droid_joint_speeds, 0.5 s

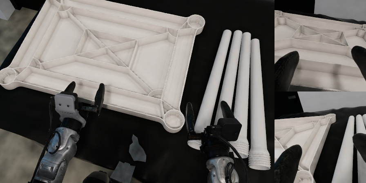R joints -6 -9 0 -6 11 14 21, 362 -118 127, 91 40 -13, 40 -92 -3, 71. L joints 11 6 5 -19 -13 12 6, 317 195 98, 98 14 -13, 16 -97 18, 71. Camera 89 -38 714, 39 15 -91, 35 -94 0

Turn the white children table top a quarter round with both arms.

[0.02, -0.14, 0.11, -0.26, 0.04, 0.34, 0.12, 0.00, -0.25, 0.18, 0.34, 0.11, -0.19, 0.36, 0.05, 0.00]
